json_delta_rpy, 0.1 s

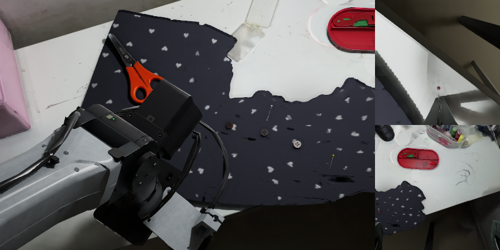R 279 -271 312, 47 1 -88, 3 -100 0, 98. L 156 125 15, -1 2 -100, -85 53 2, 0. Camera -1 3 708, 38 10 -92, 3 -100 -9

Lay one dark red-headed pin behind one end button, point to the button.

{"left": {"position": {"x": 1.9, "y": -5.1, "z": 3.3}, "rotation": {"roll": -0.1, "pitch": -0.2, "yaw": 0.0}}}
